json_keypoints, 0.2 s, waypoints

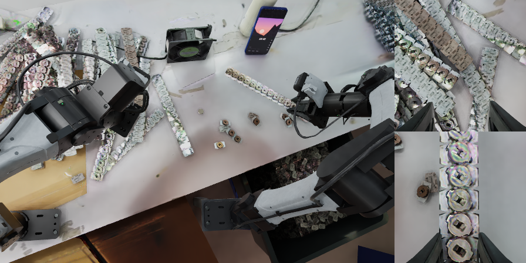R 281 -424 93, 23 47 -85, 89 -46 -1, 30. L 259 17 137, 37 -22 -90, -54 -84 -1, 46. Camera 73 -45 756, 20 -16 -97, -4 -99 16
{"right": {"points": [253.2, -481.0, 195.4, 258.9, -412.9, 93.6, 303.0, -435.8, 92.9]}, "left": {"points": [214.7, 43.6, 245.7, 241.0, -11.0, 137.0, 276.4, 44.6, 137.6]}}

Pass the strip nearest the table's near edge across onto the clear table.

{"right": {"points": [268.2, -541.1, 174.2, 291.7, -486.1, 69.7, 308.4, -497.1, 69.6]}, "left": {"points": [209.5, 46.4, 228.6, 258.7, 6.7, 121.4, 269.0, 72.1, 122.3]}}
